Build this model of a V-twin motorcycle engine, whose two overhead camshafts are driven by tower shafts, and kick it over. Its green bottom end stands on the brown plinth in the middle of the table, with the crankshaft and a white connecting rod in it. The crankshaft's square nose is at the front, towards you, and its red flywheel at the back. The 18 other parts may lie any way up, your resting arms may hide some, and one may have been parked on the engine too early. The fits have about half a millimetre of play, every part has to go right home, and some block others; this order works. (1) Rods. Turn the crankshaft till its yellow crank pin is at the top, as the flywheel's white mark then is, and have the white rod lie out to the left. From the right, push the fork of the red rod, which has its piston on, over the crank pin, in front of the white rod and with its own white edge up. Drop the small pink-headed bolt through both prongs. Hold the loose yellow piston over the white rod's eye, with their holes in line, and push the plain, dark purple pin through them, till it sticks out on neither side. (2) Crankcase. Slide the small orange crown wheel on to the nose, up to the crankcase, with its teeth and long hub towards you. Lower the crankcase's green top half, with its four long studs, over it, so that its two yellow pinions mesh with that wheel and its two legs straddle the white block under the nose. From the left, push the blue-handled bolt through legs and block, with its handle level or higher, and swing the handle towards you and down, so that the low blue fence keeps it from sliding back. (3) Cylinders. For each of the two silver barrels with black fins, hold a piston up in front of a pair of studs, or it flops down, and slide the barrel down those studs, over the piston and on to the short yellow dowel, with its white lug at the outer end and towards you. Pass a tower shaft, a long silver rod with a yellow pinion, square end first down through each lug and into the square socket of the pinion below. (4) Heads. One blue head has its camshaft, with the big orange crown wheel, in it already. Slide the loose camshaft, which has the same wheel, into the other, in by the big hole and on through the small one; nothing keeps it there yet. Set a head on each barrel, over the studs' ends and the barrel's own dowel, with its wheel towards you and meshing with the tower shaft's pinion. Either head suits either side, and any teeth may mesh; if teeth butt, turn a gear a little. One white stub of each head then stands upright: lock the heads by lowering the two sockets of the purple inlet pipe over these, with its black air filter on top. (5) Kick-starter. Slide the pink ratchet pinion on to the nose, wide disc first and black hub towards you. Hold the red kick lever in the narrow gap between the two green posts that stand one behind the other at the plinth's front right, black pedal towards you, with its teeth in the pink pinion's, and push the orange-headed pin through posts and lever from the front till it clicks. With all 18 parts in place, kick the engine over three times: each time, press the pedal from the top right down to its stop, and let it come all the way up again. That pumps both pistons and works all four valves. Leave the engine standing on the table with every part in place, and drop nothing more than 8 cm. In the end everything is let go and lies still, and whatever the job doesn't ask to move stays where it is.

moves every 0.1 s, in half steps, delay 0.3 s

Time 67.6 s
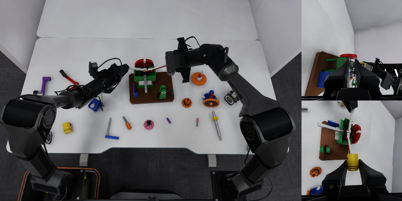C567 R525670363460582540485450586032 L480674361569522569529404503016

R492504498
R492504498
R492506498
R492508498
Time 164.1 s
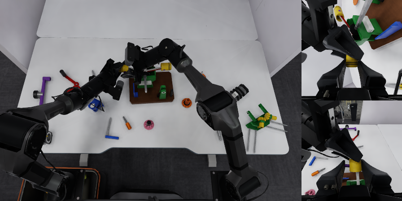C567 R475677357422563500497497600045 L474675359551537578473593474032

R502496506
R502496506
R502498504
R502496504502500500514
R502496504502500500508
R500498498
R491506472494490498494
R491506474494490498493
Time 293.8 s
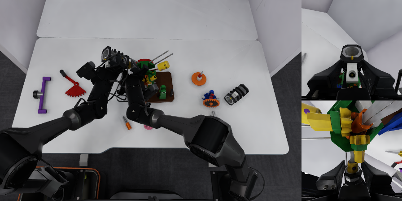C567 R483668356480525595435569468046 L470654358516526595571430507054

R527472487500480458500
R526480493500478458500
R530490499498478458500
R530496501498478456500
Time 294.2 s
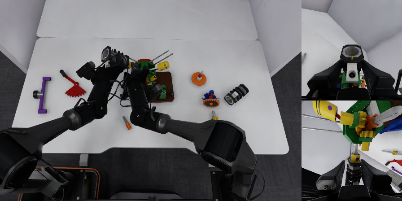C567 R485661351476527593449578464046 L470654358516526595571430507054

R532500500498478456500
R534504500500478456500
R538506498500476458500
R540508498500476458500
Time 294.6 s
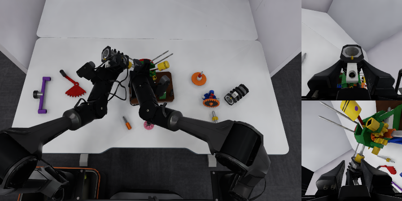C567 R490658352471532590473588460046 L470654358516526595571430507054

R542510496500476460500
R542512496500474460500
R544512492500474460513
R544512490500474462513
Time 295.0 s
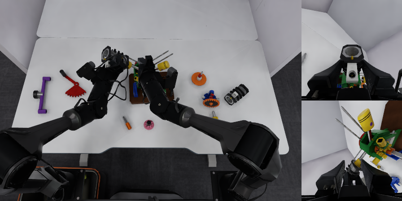C567 R496657353468538587500592460046 L470654358516526595571430507054

R547512486502472462507
R549512484504470460500
R551510482506470460500
R551508480508468460500
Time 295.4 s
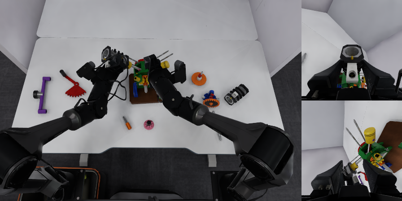C567 R503658352465543583525590464059 L470654358516526595571430507054

R549506476508466460500
R549504472510466461500
R547504470512466461500
R546504468510466465500
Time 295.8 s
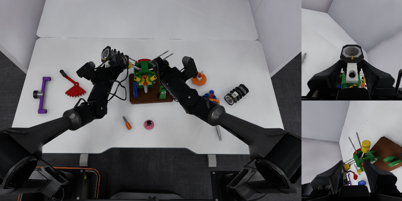C567 R513658350461548579549583474059 L470654358516526595571430507054

R544504466512466463500
R542504464514464465500
R540504462514464465500
R540504462516464465500
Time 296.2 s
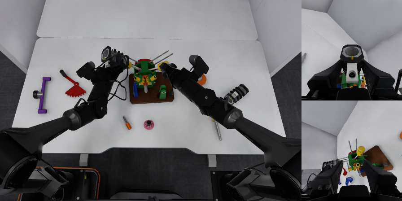C567 R521657346457550575568573490059 L470654358516526595571430507054

R538504462516466467500
R536504462517466469500
R534504460517468473500
R534504460517468473500
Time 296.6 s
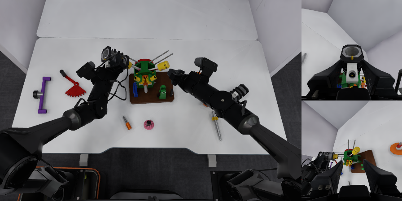C567 R528656341453552572581557512059 L470654358516526595571430507054

R532504458519468475500
R532502458519468475500
R530502457521466475500
R530500457521468475500
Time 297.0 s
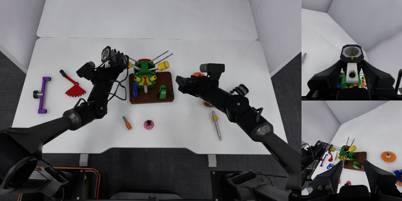C567 R536656336450552570586540531059 L470654358516526595571430507054

R518502467515476483500
R515502469513478485500
R515502469513480485500
R515502469513480485500
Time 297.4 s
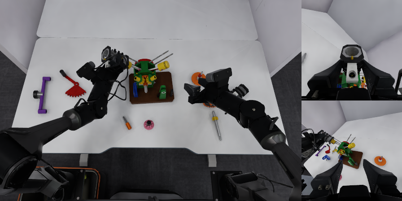C567 R542655331447550568584523549059 L470654358516526595571430507054

R507502476510484490500
R505504478508486492500
R505504480506486494500
R507504478508486492500
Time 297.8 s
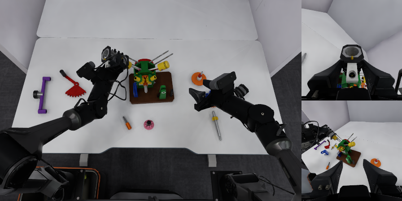C567 R545655328445550567581511558059 L470654358516526595571430507054

R505502478508486492500
R505502478508486492500
R503504480506488496500
R497504484502492498500
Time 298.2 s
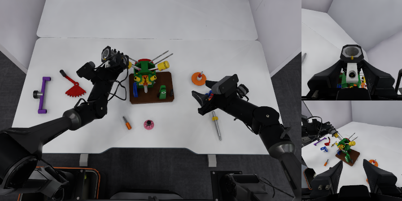C567 R547654326444549567578503563059 L470654358516526595571430507054

R493506488
R494504490
R494504490
R494504490
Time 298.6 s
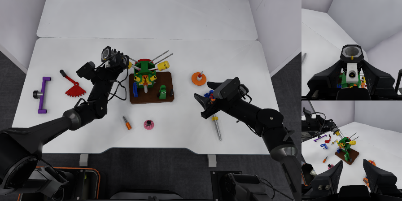C567 R548654325443549566575498566059 L470654358516526595571430507054

R494504492
R496502496
hold
hold
L502502500
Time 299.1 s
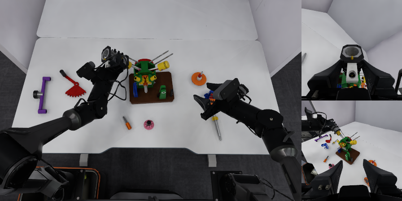C567 R547655324442549565574499567059 L470654358516526595571430507054

L506504500
L510508500
L512512499
L514512501
L514514501
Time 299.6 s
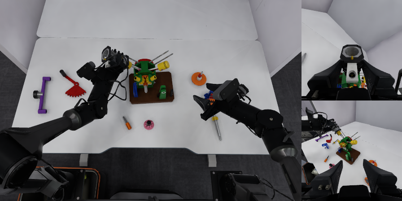C567 R547655324442549565574499567059 L470655357516526595571430507054

L516514501
L516514501
L516514501
L516514501
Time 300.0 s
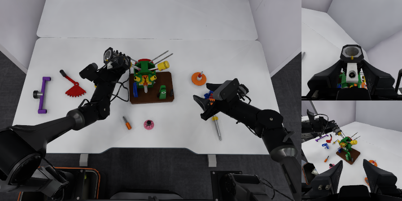C567 R547655324442549565574499567059 L472657357516525596571430507054

L518514503
L518516503
L518516503
L518514501
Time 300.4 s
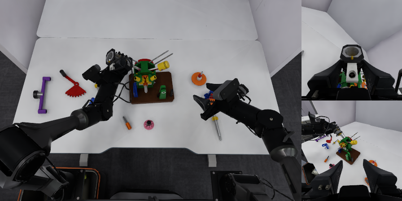C567 R547655324442549565574499567059 L474659357515525596571430507054

L516514501
L514512501
L514510501
L512510501
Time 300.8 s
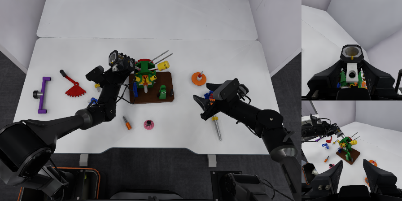C567 R547655324442549565574499567059 L476661358515525596571430507054

L510508502
L510508502
L510508502
L510508502
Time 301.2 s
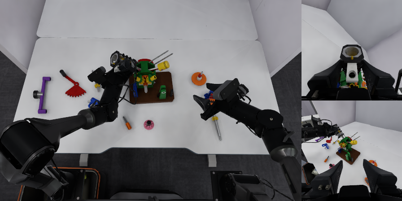C567 R547655324442549565574499567059 L477662358515525596571430507054

L510508502
L512510501
L512510501
L512510501
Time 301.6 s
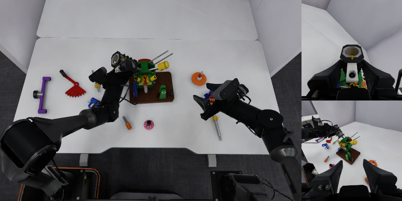C567 R547655324442549565574499567059 L478663358515525596571430507054

L512508501
L510508502
L512508501
L512510501
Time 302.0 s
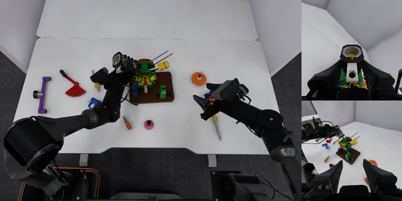C567 R547655324442549565574499567059 L478663358515525596571430507054

L514510501
L514512501
L516512501
L518514501
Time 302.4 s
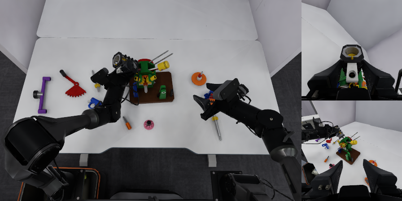C567 R547655324442549565574499567059 L479663358515524596571430507054

L518516501
L520518501496504498490
L522518503496504498490
L522520503494504500490
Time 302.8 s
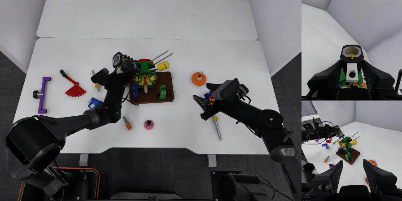C567 R547655324442549565574499567059 L479663358514523596571430507054

L500500500500500500490
hold
hold
hold
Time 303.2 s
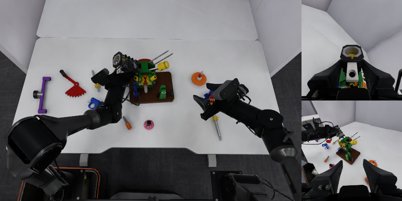C567 R547655324442549565574499567059 L479663358514523596571430506054

L504504500
L504506500496504500490
L506508500
L508510500
L510510500
L508510500
L510510500
L510510500
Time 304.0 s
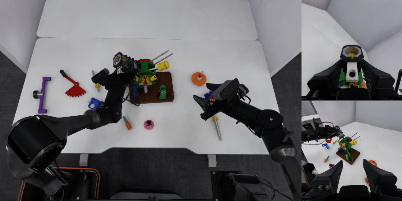C567 R547655324442549565574499567059 L479664358514523596571430507054

L510510500
L510510500
L510510500
L510510500
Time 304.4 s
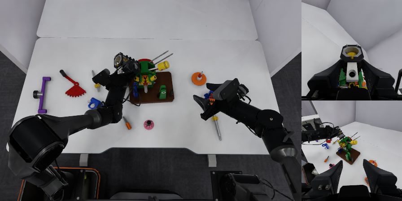C567 R547655324442549565574499567059 L480665358515523596571429506054

L510510500
L510510500
L510510500
L510510500
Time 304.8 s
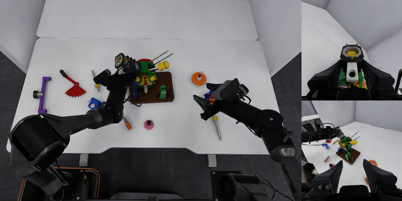C567 R547655324442549565574499567059 L481665358515524596571430506054

L510510500
L510510500
L512512499
L514512499
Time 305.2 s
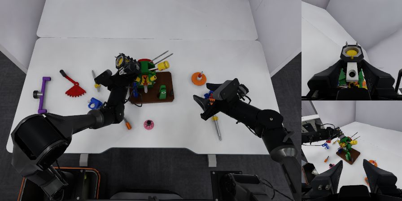C567 R547655324442549565574499567059 L481666358515523596571430506054

L512512499
L512512499
L512512499
L512512499
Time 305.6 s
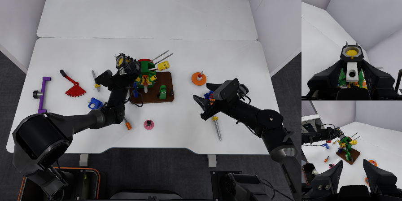C567 R547655324442549565574499567059 L481666358514523596571429506054

L512512499
L512512499
L512512499
L512512499
L508508500
L504504500500500500490
L504504500500500500523
L504504500498500500523
L504504500498500500519
hold
L498504500
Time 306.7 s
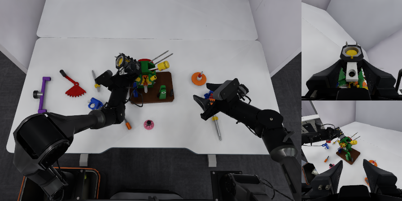C567 R547655324442549565574499567059 L482666358514522596571429506073

L498506500
L498506500
L498504500
hold
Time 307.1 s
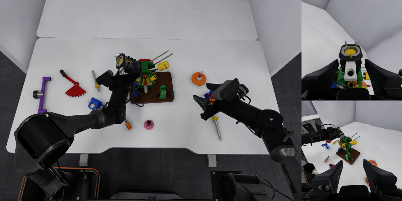C567 R547655324442549565574499567059 L482666358514522596570429506075

hold
hold
hold
hold
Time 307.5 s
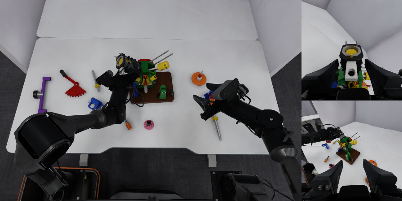C567 R547655324442549565574499567059 L482666358514523596570429506075

hold
R508516502499492486500 L497498480
R516534503497484474500 L494496462
R524546503496478462500 L491484448496504508500
R526550503498474456500 L487472447495506516500
R530550503498472456500 L484466451491512526500
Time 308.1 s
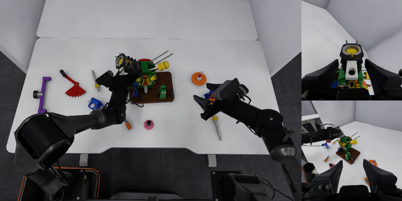C567 R548657324442552563573497568059 L482667356514524596570429507075

R532550504498472456500 L482470451488518537500
R536550504496472456500 L474482455484524541500
R538548504496472456500 L468492459482526541500
R540548504496470456518 L454498466482528539500
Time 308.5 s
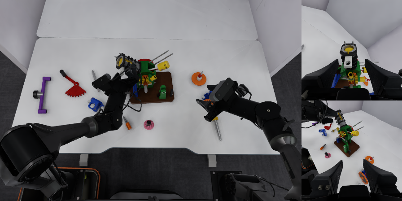C567 R552665325447566554561485578059 L480661349517529594578438505075

R542548506496470456518 L447500471482530539500
R544546506496470456509 L441500473484534537484
R546544506496470458500 L441498473488538537484
R548542508496468458500 L440494469492542532492
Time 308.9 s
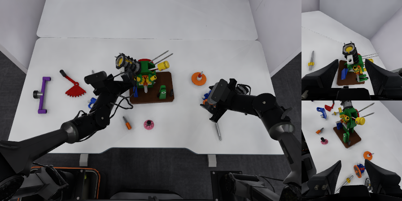C567 R558672325456578544543476587076 L475658344523541588590456497075

R548542508496468458500 L444492465496544532500
R550540508496468458500 L446492461499546530500
R553538509496468458500 L450492456503548528500
R553536511496466458500 L458490452509548520500
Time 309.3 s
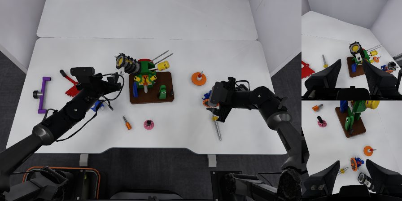C567 R566680327467588535524471593077 L464655340532551580594472479060

R553536513496466458500 L461494446511548515500
R555534515496466460500 L465500444515548515500
R557532517496466460500 L471502441519548513500
R557528523496466460500 L480504449518540509500
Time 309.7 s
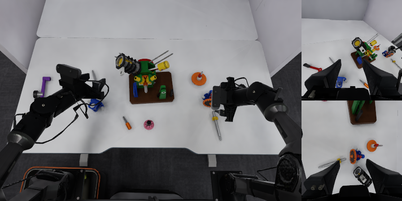C567 R574686327481594527502473596077 L455653335543553573589488456060

R557526527496466460500 L486504457516532505500
R555524529496464460500 L497504470508520502500
R556524531496464460500 L501502482502510498500
R554520537496462460500 L505502488
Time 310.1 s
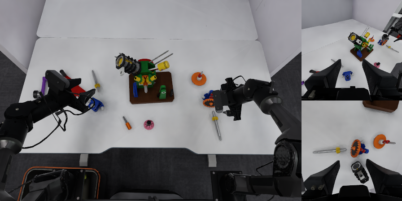C567 R582692329496598520481480596077 L449653327555550567577500436060

R552514540498464462500 L506504492
R538506532499472472500 L506504492
R530502531501476478500 L506504492
R524500531501478482500 L504504494
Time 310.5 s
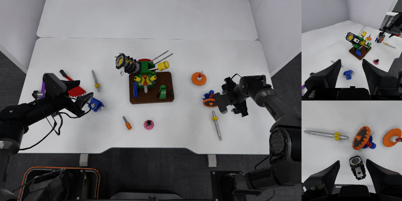C567 R591696333512598516461490592077 L449653326557549565574502433060

R522498531501480482500 L502502496
R519498529503482484500
R517496525503484486500
R511496521501486488500
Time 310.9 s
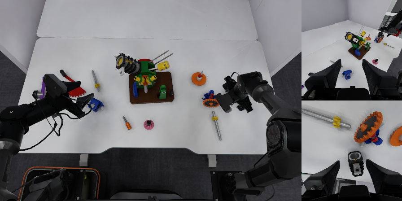C567 R596697336520597516452495588077 L449654325558550564574500433060

R511494521504486490500
R511494521504486490500
R511494521504486490500
R509494522504488492500
